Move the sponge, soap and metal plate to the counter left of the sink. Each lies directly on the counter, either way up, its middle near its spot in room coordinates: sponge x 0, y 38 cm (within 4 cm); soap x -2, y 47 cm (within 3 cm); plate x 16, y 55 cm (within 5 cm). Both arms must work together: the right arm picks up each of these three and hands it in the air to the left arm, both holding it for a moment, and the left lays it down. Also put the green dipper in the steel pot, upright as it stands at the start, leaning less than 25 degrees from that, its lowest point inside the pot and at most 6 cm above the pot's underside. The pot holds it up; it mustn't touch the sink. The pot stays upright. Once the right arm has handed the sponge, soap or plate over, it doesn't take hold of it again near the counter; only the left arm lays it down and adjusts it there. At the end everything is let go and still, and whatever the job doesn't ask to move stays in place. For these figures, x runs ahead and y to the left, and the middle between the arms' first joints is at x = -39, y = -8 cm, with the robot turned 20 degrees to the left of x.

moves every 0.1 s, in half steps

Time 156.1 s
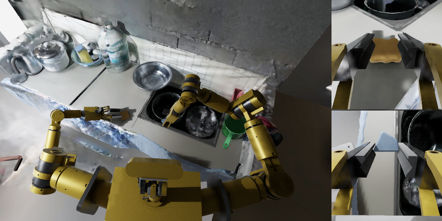C557 R500743384477594524539487591035e582682367 L423780423584546530535498406036e341765333

L555476489485504489500e509492526
L581464481477508485500e516488537
L599454472469510482500e521482549
L608442466465512482500e525478557
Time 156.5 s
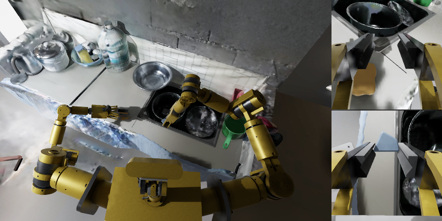C557 R500743384477594524539487591035e582682367 L441773418590540517528475407036e344761341

L612436458459514482500e530472562
L613432452455514484500e532464566
L609432448451514491500e532458568
L599434444450514495500e534452568
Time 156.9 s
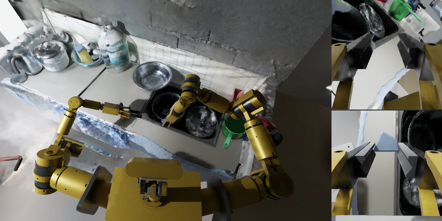C557 R500743384477594524539487591035e582682367 L464759406594533494516440422036e351754354

L589436447450512499500e534448566
L577442450450512505500e533444562
L568444454450510509500e533440558
L556448461455506511500e529442550
